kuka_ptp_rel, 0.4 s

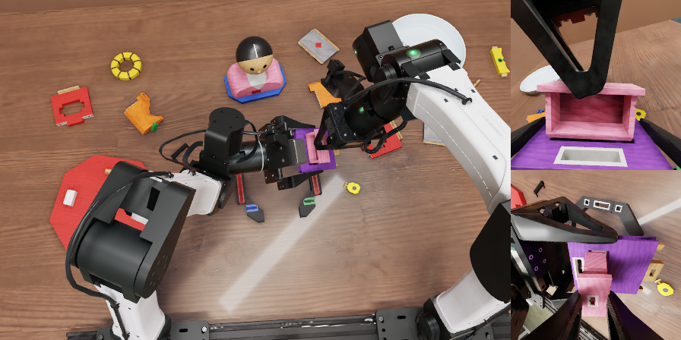R joints 16 103 85 -69 -31 3, 313 -73 154, -5 48 -87, 22 -85 -48, 23. L joints -27 111 42 45 52 35, 320 -56 110, 14 -97 -21, -96 -8 -26, 80. Camera 30 52 850, 33 0 -94, -6 -100 -2

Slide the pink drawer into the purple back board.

R: PTP_REL {A1 -0.15, A2 -0.15, A3 0.21, A4 -0.43, A5 -0.04, A6 -0.20}
R: GRIP(0.0)
L: PTP_REL {A1 -0.03, A2 0.00, A3 -0.24, A4 0.40, A5 -0.10, A6 -0.16}
L: GRIP(40.1)
